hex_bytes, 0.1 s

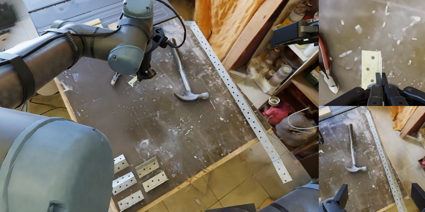R 295 340 319, -6 87 49, 99 1 11, 87. L -30 692 452, 0 100 -1, 75 0 -66, 2. Camera 779, 5 90 44, 100 -6 0

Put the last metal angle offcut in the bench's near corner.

8008008008008008000027A48547FF7FF7FF81CFF0
